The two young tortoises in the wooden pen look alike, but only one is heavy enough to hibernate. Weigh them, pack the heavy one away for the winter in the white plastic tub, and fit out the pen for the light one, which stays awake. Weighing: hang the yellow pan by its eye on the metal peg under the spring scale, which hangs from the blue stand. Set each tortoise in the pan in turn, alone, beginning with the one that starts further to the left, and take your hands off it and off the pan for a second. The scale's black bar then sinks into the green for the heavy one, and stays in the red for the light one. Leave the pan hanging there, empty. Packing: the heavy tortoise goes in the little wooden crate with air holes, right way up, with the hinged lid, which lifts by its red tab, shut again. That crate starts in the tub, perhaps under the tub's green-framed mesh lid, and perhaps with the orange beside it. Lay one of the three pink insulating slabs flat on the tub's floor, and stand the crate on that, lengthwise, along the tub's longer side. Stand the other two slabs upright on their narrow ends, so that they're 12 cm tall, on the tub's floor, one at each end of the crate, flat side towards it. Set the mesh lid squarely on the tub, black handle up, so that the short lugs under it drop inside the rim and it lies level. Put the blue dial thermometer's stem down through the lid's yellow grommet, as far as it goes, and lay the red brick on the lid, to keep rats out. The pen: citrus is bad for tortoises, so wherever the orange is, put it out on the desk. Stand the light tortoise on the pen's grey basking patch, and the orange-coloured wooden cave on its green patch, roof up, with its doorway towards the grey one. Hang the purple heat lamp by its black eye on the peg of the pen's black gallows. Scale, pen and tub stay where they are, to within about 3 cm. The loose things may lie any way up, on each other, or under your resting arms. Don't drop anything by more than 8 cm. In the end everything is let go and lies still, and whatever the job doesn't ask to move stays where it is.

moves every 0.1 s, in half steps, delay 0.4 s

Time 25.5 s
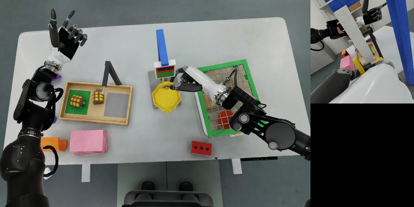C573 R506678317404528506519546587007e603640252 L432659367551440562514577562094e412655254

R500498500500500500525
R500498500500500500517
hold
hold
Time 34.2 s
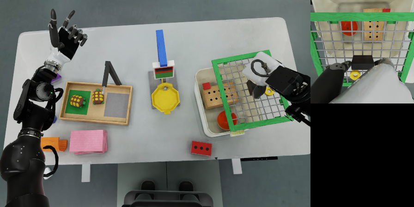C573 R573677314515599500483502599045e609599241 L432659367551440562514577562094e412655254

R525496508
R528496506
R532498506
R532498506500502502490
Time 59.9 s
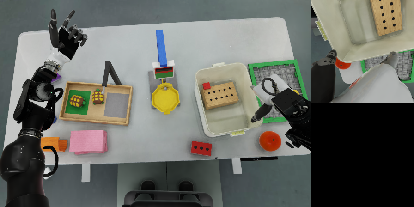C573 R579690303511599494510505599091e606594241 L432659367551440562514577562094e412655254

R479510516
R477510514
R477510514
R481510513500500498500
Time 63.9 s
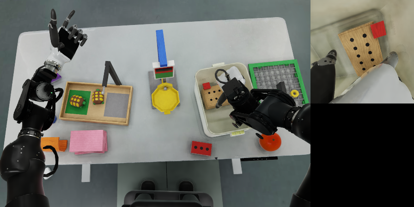C573 R559714320513599495511503599091e580610266 L432659367551440562514577562094e412655254

R500514500
R502516500
R502514500
R502514500
R502514498
R502512498
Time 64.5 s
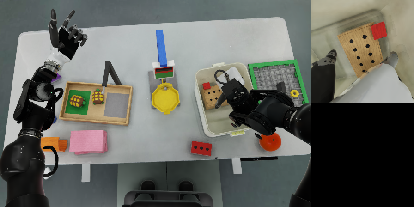C573 R559716320512599495512503599091e579611266 L432659367551440562514577562094e412655254

R502510500
R502510500
R502510498
R502510498e488502503
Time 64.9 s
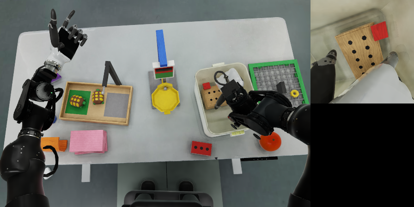C573 R559718320512599495512503599091e579613266 L432659367551440562514577562094e412655254

R504510500e486502503
R496508502
R498508502
R502510498
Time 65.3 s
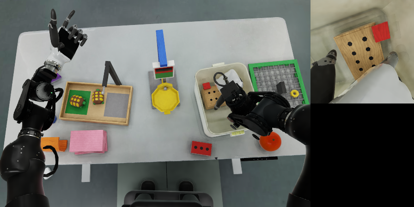C573 R560720320512599495512503599092e578614267 L432659367551440562514577562094e412655254

R504510498
R502506498500500500469
R500502498500500500469
R502500498500500500485
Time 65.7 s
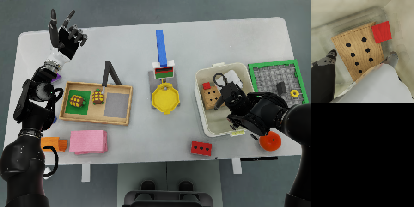C573 R559722320512599496512503599092e577615267 L432659367551440562514577562094e412655254

R502500498500500500485
R500500498500500500485
hold
hold
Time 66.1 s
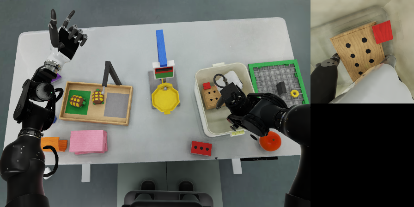C573 R559722320512599496512503599079e577615267 L432659367551440562514577562094e412655254

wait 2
R502474498
R502446498
R502412500504498504490
R500394498504496506490
R500382496503496508490
R498378494505494508490
R493378485507490511490
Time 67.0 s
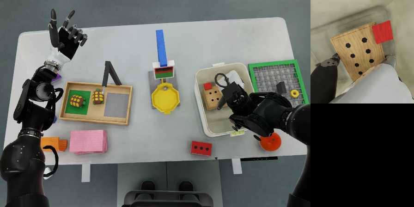C573 R559714318511599495511504599079e580608265 L432659367551440562514577562094e412655254

R487380481507484511490
R476408472505476508490
R464436465508470507490
R466468467504476504490
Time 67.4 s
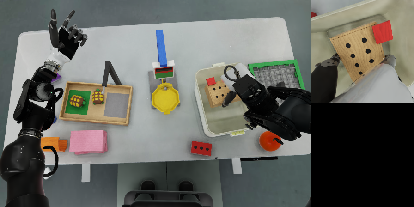C573 R559693314506600496504504600079e587593256 L432659367551440562514577562094e412655254

R471482480504486502490
R475492486504490500490
R475492486504488500490
R479494486502490500490
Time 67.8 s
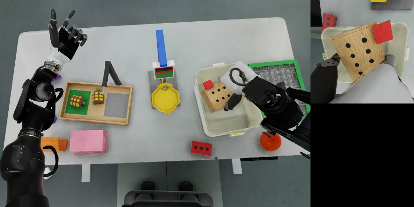C573 R553680307502600499486501599079e592585247 L432659367551440562514577562094e412655254

R477492486502492498490
R475492486502490498490
R475492486502490498490
R475492486504490498490
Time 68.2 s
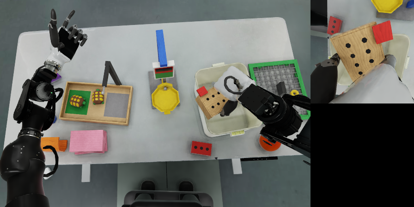C573 R549679304503600501479500598079e592584246 L432659367551440562514577562094e412655254

R477492488504492498490
R477494488502492498490
R475494488502492498490
R473492486502490498490
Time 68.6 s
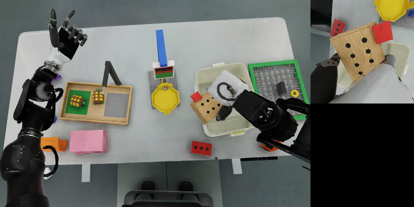C573 R544678300504600502473499596079e591582245 L432659367551440562514577562094e412655254

R475492486502490498490
R479494488502492498490
R477494488502492498490
R475494486502490500490
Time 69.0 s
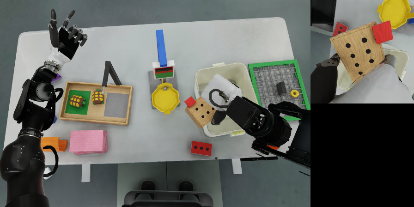C573 R539677297505600504467498594079e589581245 L432659367551440562514577562094e412655254

R475496486502488500490e498502502
R473496486502488500490
R481498487500490498490
R479504488500488498490
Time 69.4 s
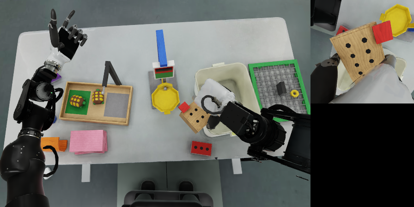C573 R535677294506600505461498592079e587580246 L432659367551440562514577562094e412655254

R477506488500486500490
R473510486500486500490
R475510486500486500490
R479510488500488500490
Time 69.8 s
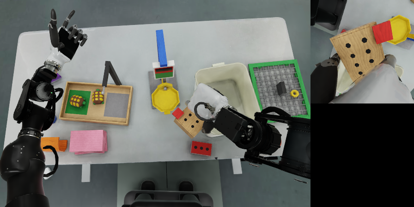C573 R531676292506600506454497589079e586580246 L432659367551440562514577562094e412655254

R481516489500490500490
R481522491500490498490
R483524491498488498490
R482524493498488500490
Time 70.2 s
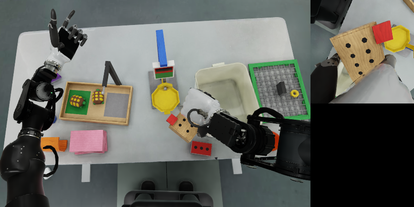C573 R526678289505600507446497584079e583581248 L432659367551440562514577562094e412655254

R486522495500492500490
R488524495500494498490
R490526497500492498490
R490530497500492500490
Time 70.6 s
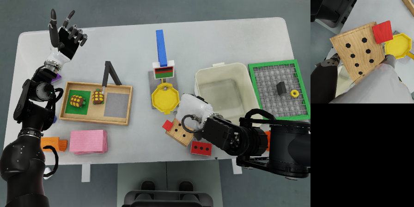C573 R523682287506600507439498579079e580583251 L432659367551440562514577562094e412655254

R490530497498494500490
R490526497498494498490
R492526499500494498490
R492528499500494500490
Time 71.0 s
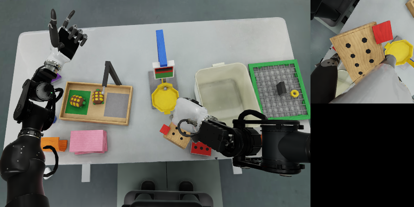C573 R521687287506599508435498576079e578585254 L432659367551440562514577562094e412655254

R494530500498494500490
R494532500498494498490
R494528498
R492528499500496498490
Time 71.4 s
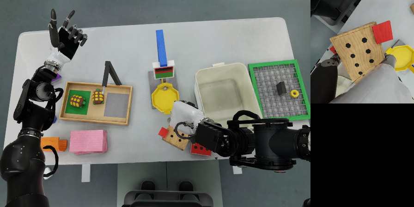C573 R519693286507599508431499573079e575589258 L432659367551440562514577562094e412655254

R494528502500496498490
R494530500500496500490
R494530500500494500490
R496528500
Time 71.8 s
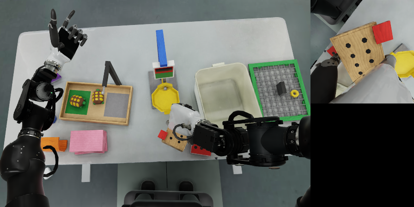C573 R518698286508599508429500570079e573593261 L432659367551440562514577562094e412655254

R496528500498496498490
R496528502
R494530502500496498490
R496530500
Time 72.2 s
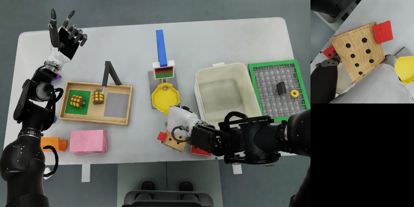C573 R518704286509599508426501568079e570597263 L432659367551440562514577562094e412655254

R496528500498496500490e501528510
R496526500e503528508
R498524502
R498522502500500498490
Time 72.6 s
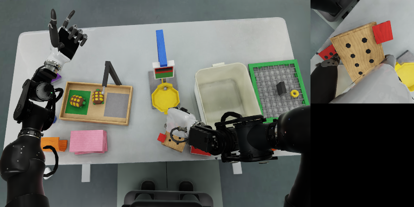C573 R517709286510599508425502566079e568601265 L432659367551440562514577562094e412655254

R498520502
R498518500500498500490
R500516500
R498514502
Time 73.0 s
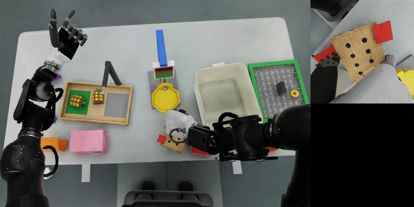C573 R517714287510599507424503565079e568606267 L432659367551440562514577562094e412655254

R498514502e510520505
R498510502502498500490e512518503
R502510502
R502508502
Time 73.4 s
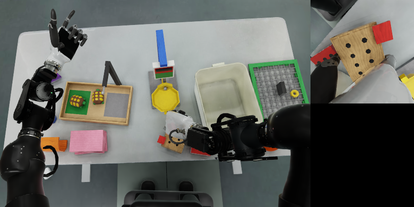C573 R517717287510599507423503564079e567608267 L432659367551440562514577562094e412655254

R500508502
R498510502
R498510502
R498510502
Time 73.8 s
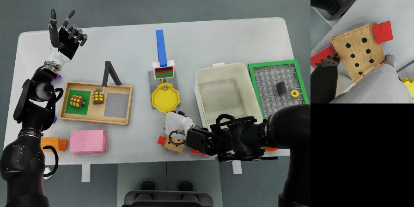C573 R516719287510599508423503564079e568611268 L432659367551440562514577562094e412655254

R498510502e512518501
R498510502e514520501
R504512500
R502512500
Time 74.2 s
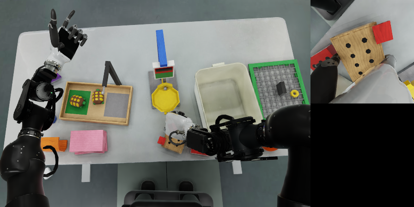C573 R517721287511599508423503564079e568613268 L432659367551440562514577562094e412655254

R500506502
R500504502500500500518
R498500502500500500518
R498500500500500500512
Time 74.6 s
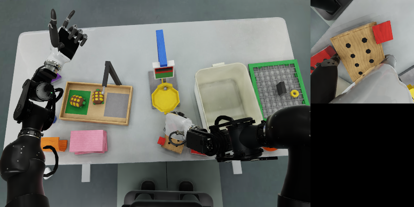C573 R516723287510599508423503564079e570615269 L432659367551440562514577562094e412655254

hold
hold
hold
hold
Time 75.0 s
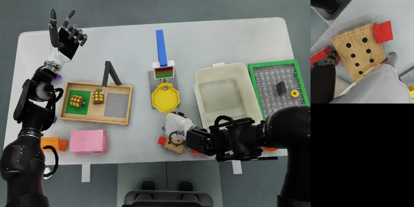C573 R516723287511599508423503564091e569616269 L432659367551440562514577562094e412655254

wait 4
R498474498
R494446496498502500500
R482438495490512497500
R474444494482520495500
R473468492484516495484
R474486494490512495484
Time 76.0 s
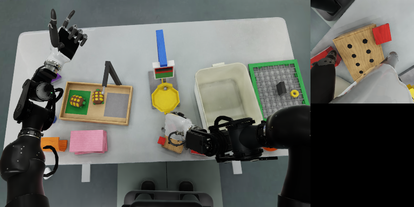C573 R515718285511599507423504564091e569613268 L432659367551440562514577562094e412655254

R475498490490512495493
R471498488490512495500
R481498493494508496500e492516503
R481500493494506498483e494520504
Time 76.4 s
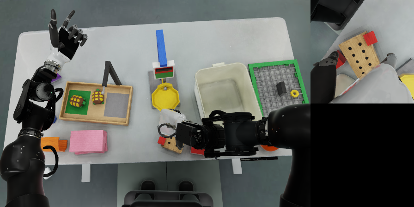C573 R510711284514599494433514573077e567607267 L432659367551440562514577562094e412655254

R483506489490510497483
R475504486490510497493
R475504488492510495500
R479504490492508495500
